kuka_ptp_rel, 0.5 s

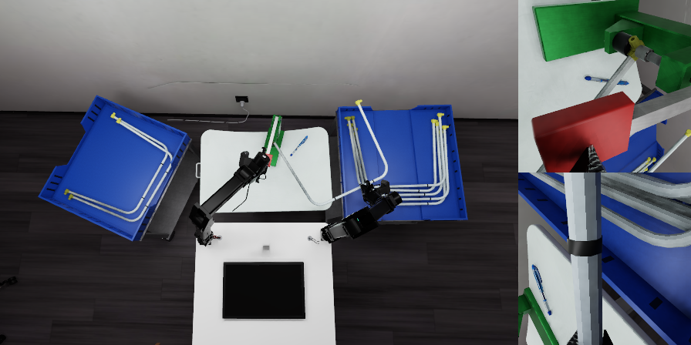R joints -62 96 49 -38 -45 7, 235 -493 128, 65 26 -72, -66 -28 -69, 13. L joints -45 99 88 -40 -7 -112, 354 -15 253, 46 -34 -82, 80 -24 55, 0. Camera 6 3 1712, 20 1 -98, -3 -100 -2

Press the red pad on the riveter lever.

R: PTP_REL {A1 0.01, A2 -0.20, A3 0.00, A4 -0.55, A5 -0.38, A6 0.53}
R: GRIP(0.0)
L: PTP_REL {A1 0.16, A2 -0.21, A3 -3.76, A4 4.16, A5 0.10, A6 -0.20}
